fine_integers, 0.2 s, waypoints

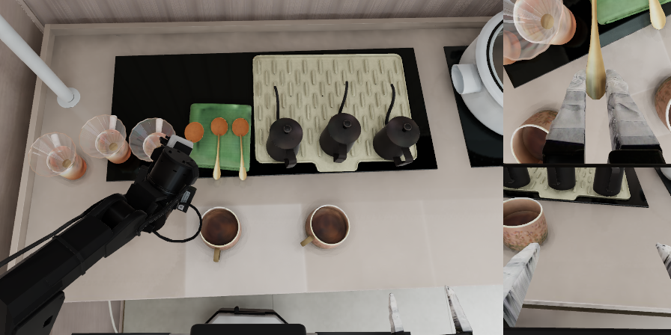R 130 -322 136, 98 7 -17, 7 -100 4, 101. L 357 146 135, 54 -1 -84, -36 -91 -22, 17. Camera 154 -1 853, 30 -1 -95, 0 -100 1
12979,-32173,13563,-23891,-1246,-20055,10100,35669,14604,13471,-28436,6308,-8442,1667

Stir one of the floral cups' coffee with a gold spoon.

12979,-32173,13562,-23891,-1246,-20054,10100,32142,17727,17119,-27269,9150,-5354,0
